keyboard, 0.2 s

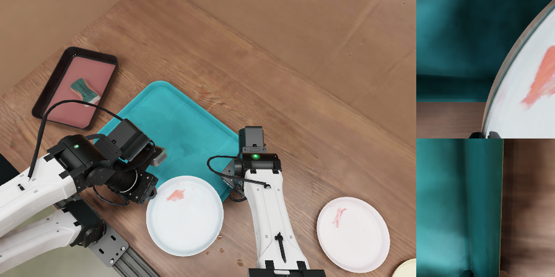R 77 743 153, -12 99 7, 76 14 -64, 11. L -136 657 108, 37 92 -15, 82 -40 -40, 4. Camera 761, 0 93 36, 100 0 0

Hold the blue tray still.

R> x11 L> d19 s21 e4 x4
